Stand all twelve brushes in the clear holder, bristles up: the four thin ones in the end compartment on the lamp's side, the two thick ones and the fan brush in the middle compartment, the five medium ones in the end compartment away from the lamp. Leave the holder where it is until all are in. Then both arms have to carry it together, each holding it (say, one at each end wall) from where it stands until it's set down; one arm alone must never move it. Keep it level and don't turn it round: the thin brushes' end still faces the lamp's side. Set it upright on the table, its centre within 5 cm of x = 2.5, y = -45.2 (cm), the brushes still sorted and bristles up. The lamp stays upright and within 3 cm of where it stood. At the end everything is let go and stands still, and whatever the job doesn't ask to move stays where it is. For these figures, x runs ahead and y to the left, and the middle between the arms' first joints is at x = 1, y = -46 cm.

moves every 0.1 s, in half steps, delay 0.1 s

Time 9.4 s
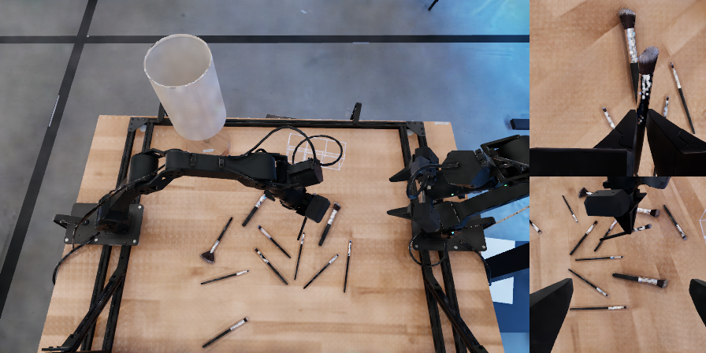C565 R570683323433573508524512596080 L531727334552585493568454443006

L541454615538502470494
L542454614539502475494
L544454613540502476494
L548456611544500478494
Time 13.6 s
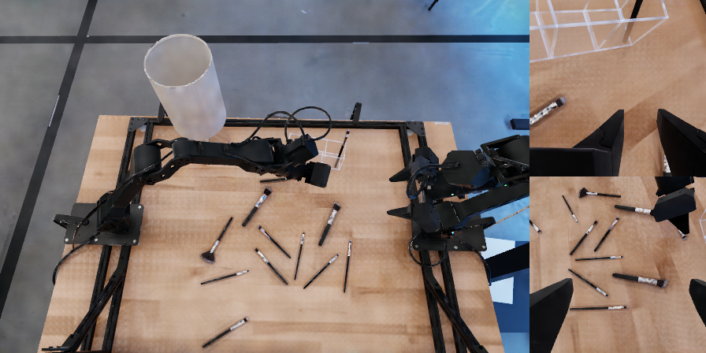C565 R570683323433573508524512596080 L535733360559579519577452459023

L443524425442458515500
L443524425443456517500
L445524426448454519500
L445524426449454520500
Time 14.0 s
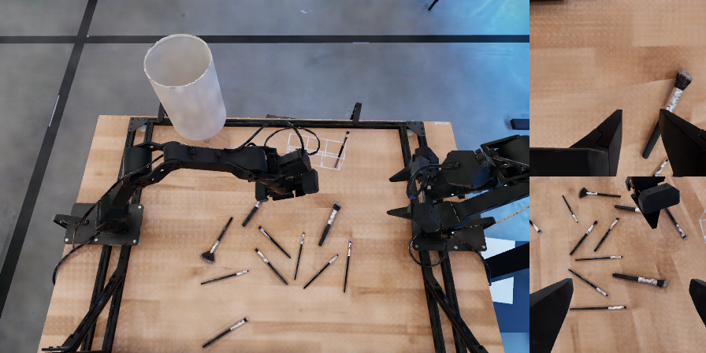C565 R570683323433573508524512596080 L523737345546589502589454504025

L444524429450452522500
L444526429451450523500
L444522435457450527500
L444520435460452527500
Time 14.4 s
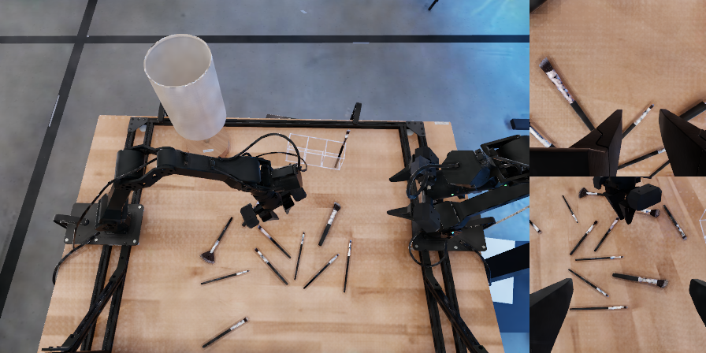C565 R570683323433573508524512596080 L512741331534593487585476547025

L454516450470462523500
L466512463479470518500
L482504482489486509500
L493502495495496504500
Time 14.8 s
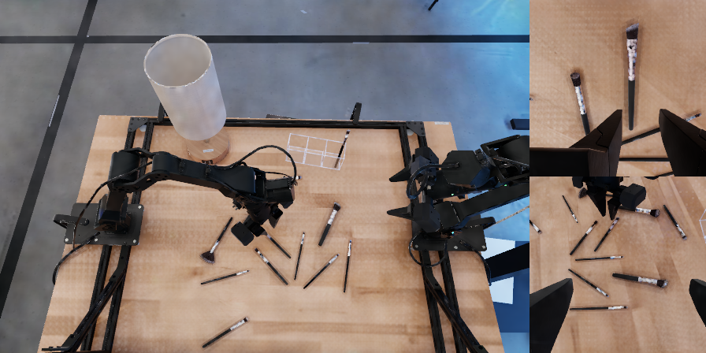C565 R570683323433573508524512596080 L504744321525594477572498570025

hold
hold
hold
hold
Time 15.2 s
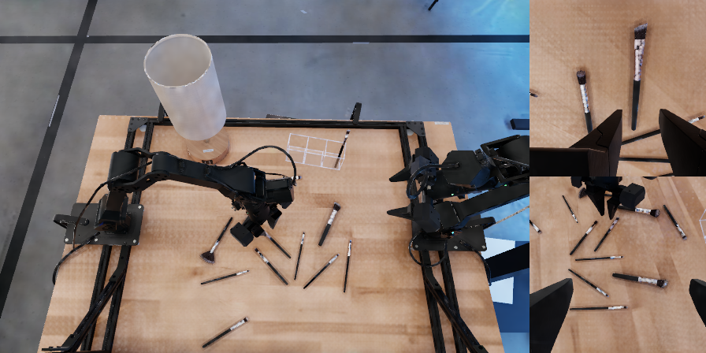C565 R570683323433573508524512596080 L503743321524594476571499570025

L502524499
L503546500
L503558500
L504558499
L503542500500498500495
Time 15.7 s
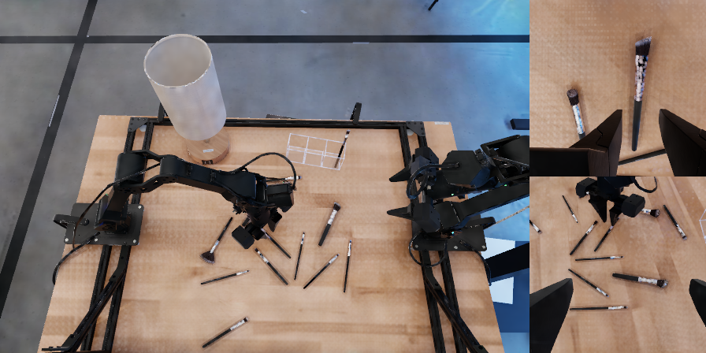C565 R570683323433573508524512596080 L504752321524594476571499570025

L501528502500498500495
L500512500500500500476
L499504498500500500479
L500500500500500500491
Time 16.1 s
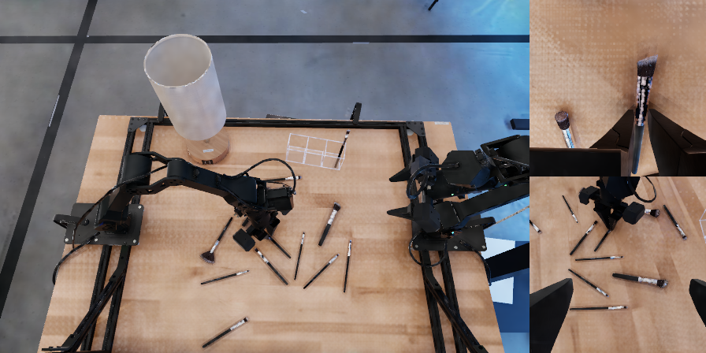C565 R570683323433573508524512596080 L504757321524594476571499570008

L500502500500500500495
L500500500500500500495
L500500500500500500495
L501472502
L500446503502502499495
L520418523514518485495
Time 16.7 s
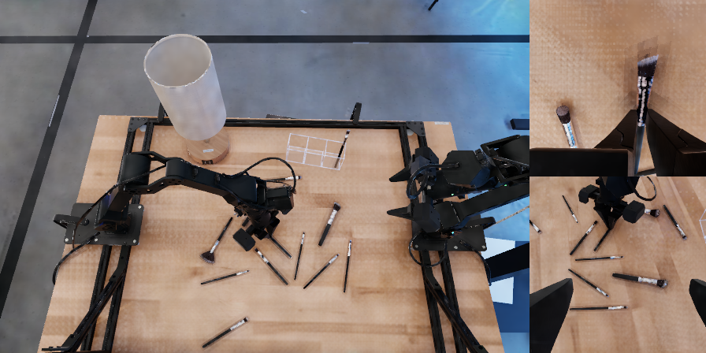C565 R570683323433573508524512596080 L504754321525594476571499570006

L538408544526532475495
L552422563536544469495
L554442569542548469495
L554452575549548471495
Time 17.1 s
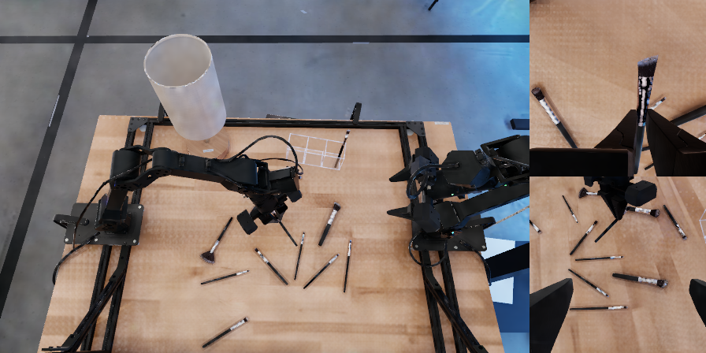C565 R570683323433573508524512596080 L512738330535592486583476549006

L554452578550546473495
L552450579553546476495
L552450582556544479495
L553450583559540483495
